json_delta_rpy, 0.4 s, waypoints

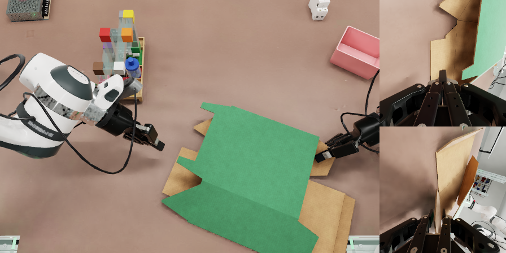R 272 -364 44, -34 83 -44, -51 22 83, 24. L 291 65 75, -27 -71 -65, -22 -61 76, 0. Camera 20 -6 834, 40 -1 -92, -1 -100 1

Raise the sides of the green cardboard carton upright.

{"right": {"position": {"x": 6.1, "y": 29.0, "z": -4.4}, "rotation": {"roll": 0.0, "pitch": -0.1, "yaw": 0.0}}, "left": {"position": {"x": 0.1, "y": 0.0, "z": 0.0}, "rotation": {"roll": 0.0, "pitch": 0.0, "yaw": 0.1}}}
